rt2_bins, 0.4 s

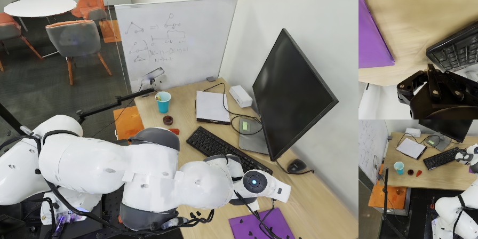R 801 -189 28, 63 6 -77, 5 99 12, 3. Camera 265 -341 821, 24 62 -74, 95 -31 4

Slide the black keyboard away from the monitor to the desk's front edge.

0 128 126 128 128 128 128 244
